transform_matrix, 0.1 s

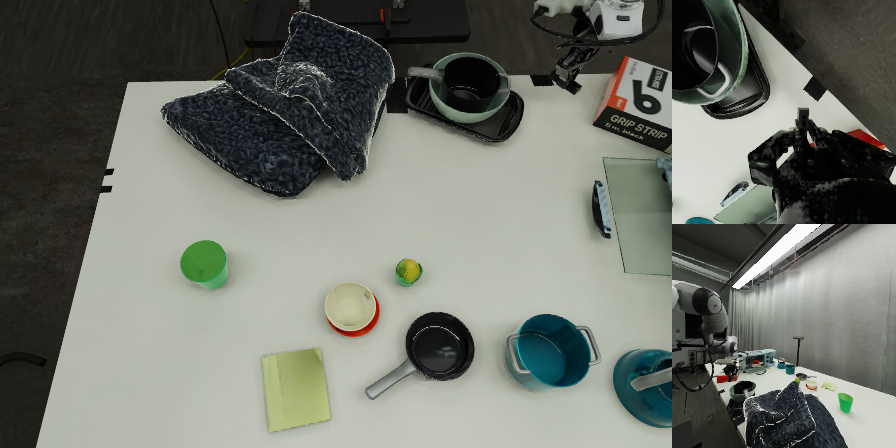R 434 432 73, 1 0 -100, -64 77 -1, 19. Camera 1139 -56 821, -45 0 -89, 2 100 -1
matrix: -0.771 -0.637 0.007 0.434 -0.637 0.771 -0.003 0.432 -0.003 -0.006 -1.000 0.073; gripper: 0.019

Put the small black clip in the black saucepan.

matrix: -0.769 -0.639 -0.001 0.432 -0.639 0.769 -0.001 0.417 0.002 0.000 -1.000 0.122; gripper: 0.000
